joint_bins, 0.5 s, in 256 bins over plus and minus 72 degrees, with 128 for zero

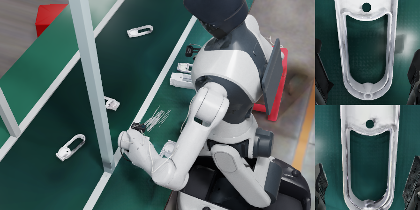R joints -119 -69 121 -106 -63 -33 47, 249 -438 30, 50 12 -86, 22 -98 0, 88. L joints 65 -37 -39 -97 62 -43 -36, 309 221 31, 5 -39 -92, -99 -14 1, 87. Camera -171 1147 1670, 24 -58 -78, -92 -38 0

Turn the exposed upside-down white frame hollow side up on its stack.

123 124 129 103 136 137 145 187 134 145 125 101 117 132 121 186
